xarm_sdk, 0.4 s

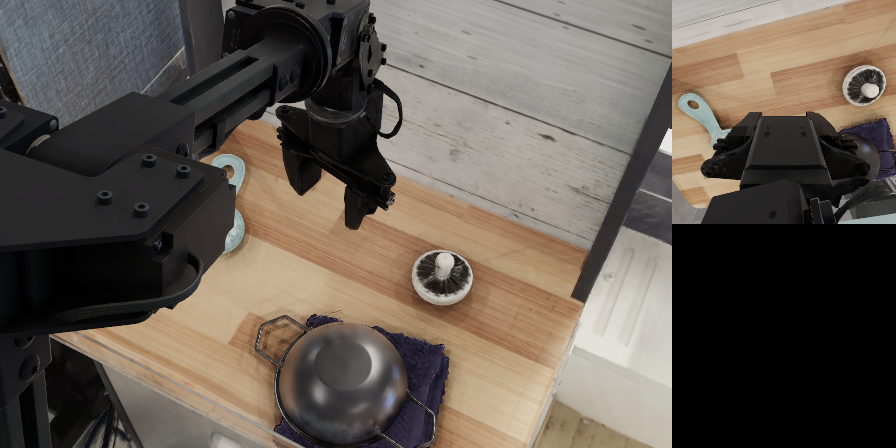R 355 45 67, -1 0 -100, -21 -98 0, 41. Camera 15 -142 572, 51 28 -82, 48 -88 0
arm.set_servo_cartesian([355.0, 44.6, 67.4, 179.9, 0.5, -12.3])
arm.set_gripper_position(667)

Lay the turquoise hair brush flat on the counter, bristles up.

arm.set_servo_cartesian([352.2, 95.3, 70.8, 179.9, 0.1, 5.4])
arm.set_gripper_position(676)
